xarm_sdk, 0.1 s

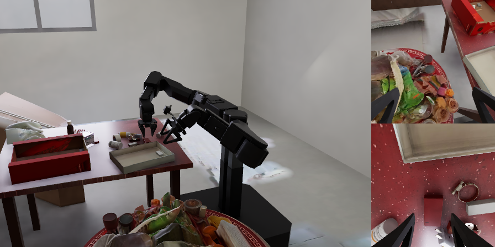R 458 -212 68, 0 0 -100, 100 5 0, 49. L 511 290 256, 78 -14 -61, -17 -98 0, 99. Base. Camera 903 1556 803, -34 -88 -34, -93 36 0
right.set_servo_cartesian([457.8, -211.6, 68.0, 179.9, 0.1, 93.1])
right.set_gripper_position(417)
left.set_servo_cartesian([511.4, 290.5, 256.4, -179.8, -52.3, -10.1])
left.set_gripper_position(844)
base.move(0.0, 0.0, 0.0)

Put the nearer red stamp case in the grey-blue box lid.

right.set_servo_cartesian([457.3, -218.5, 62.1, 180.3, 0.3, 93.0])
right.set_gripper_position(432)
left.set_servo_cartesian([511.4, 290.5, 256.3, -179.7, -52.3, -10.3])
left.set_gripper_position(843)
